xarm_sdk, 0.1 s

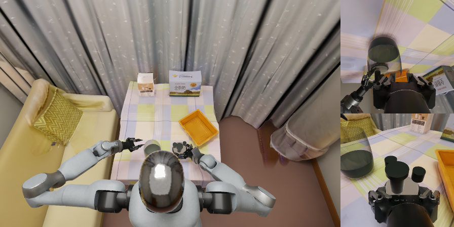R 433 -84 31, 58 54 -61, 69 -73 1, 91. L 418 173 159, 44 -65 -62, 89 43 17, 31. Camera -164 -28 1425, 54 1 -84, 1 -100 -1
right.set_servo_cartesian([432.7, -83.7, 30.8, 178.9, -52.6, 44.4])
right.set_gripper_position(764)
left.set_servo_cartesian([417.7, 173.5, 159.2, 164.8, 50.0, 104.2])
left.set_gripper_position(260)

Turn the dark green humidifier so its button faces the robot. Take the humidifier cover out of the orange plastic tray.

right.set_servo_cartesian([430.7, -82.6, 26.9, 179.1, -52.5, 44.4])
right.set_gripper_position(573)
left.set_servo_cartesian([392.4, 209.9, 164.8, 165.0, 49.6, 104.3])
left.set_gripper_position(269)
